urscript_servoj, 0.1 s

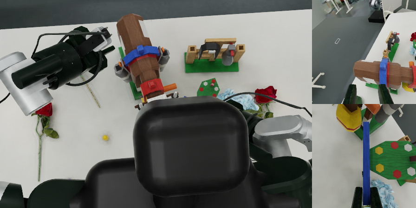R joints -50 -89 90 -143 15 42 -33, 233 -187 198, 49 38 -78, 82 -50 27, 10. L joints -81 100 -66 -132 74 18 89, 398 132 439, 55 -64 -54, -83 -46 -30, 31. Camera 60 26 1192, 22 -2 -98, -8 -100 0
servoj([-0.8709, -1.5449, 1.5711, -2.4907, 0.2675, 0.7256, -0.5760]) # right
rq_move(226) # right
servoj([-1.4207, 1.7422, -1.1603, -2.2978, 1.2977, 0.3130, 1.5491]) # left
rq_move(164) # left

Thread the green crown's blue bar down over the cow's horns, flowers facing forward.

servoj([-0.9306, -1.6027, 1.4855, -2.5108, 0.2588, 0.7167, -0.7003]) # right
rq_move(255) # right
servoj([-1.4625, 1.6394, -1.0457, -2.2280, 1.3404, 0.4189, 1.5691]) # left
rq_move(167) # left
